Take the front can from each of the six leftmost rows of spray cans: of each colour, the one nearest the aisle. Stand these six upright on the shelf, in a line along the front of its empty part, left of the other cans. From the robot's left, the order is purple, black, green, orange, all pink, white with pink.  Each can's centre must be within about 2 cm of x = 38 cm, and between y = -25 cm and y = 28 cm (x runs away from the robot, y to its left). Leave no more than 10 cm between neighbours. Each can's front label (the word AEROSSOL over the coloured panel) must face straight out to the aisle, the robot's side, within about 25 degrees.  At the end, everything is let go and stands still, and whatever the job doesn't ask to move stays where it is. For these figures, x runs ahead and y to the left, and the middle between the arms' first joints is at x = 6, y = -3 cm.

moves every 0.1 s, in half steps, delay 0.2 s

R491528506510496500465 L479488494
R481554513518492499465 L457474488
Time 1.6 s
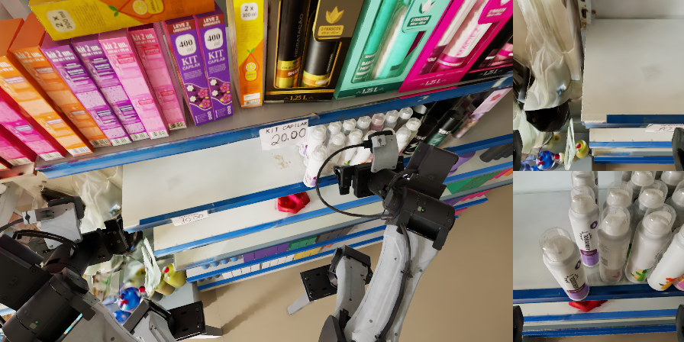C557 R559624341480556580597502523098 L416623300476555580596501528098

R472574511522490504483 L451462491504504503500
R469576513523490508500 L460452499506514509500
R469578513522490512500 L471450501508516512500
R476554508514492513500 L483456505510516514500
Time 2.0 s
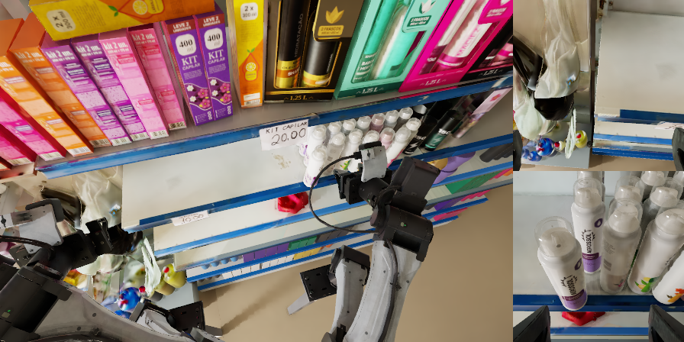C557 R557633344477547585596497527063 L408623296474560576594496535098

R475548506512490514500 L481458503508512514500
R474540508516488513500 L480460500508510510500
R473546505514488513500 L474458499506508509500
R475540506512488512500 L478464500507508507500
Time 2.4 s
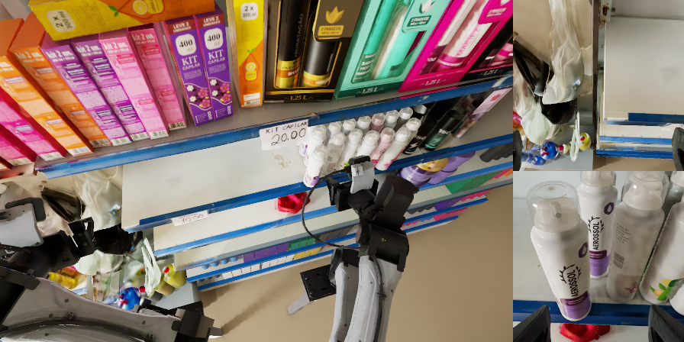C557 R554643346473537589595497530063 L403619295476559577595498532098

R479522502508492510500 L489470502506508509500
R484512499505492507500 L489470502506508509500
R488502500505494505500 L488468500507506507500
R490500500506494503500 L486466500507506507500
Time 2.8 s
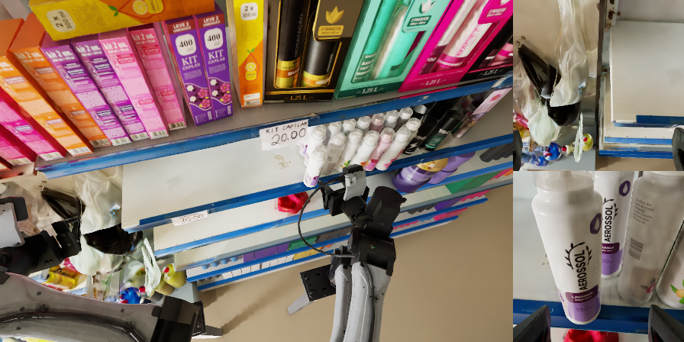C557 R551651347468530590594499534063 L398617295477559577595497530098

R490500500504496503500 L487470502507506507500
R490500500504496503500 L489470502506506509500
R492500501504496503500 L489470502507504507500
R495502503 L490470500507504507500
